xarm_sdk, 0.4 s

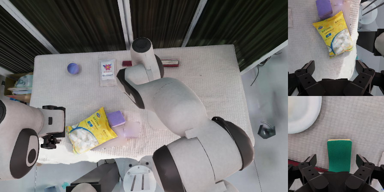R 593 -72 67, -1 1 -100, -21 98 1, 85. L 326 254 299, -3 1 -100, -100 -3 3, 85. Camera 270 -65 1005, 22 -1 -98, -6 -100 0
right.set_servo_cartesian([592.6, -72.4, 67.3, 179.6, -0.2, -167.7])
right.set_gripper_position(849)
left.set_servo_cartesian([325.9, 254.5, 299.3, 178.2, 0.9, -88.5])
left.set_gripper_position(849)

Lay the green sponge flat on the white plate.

right.set_servo_cartesian([605.6, -61.3, 36.4, 180.1, -0.4, -168.2])
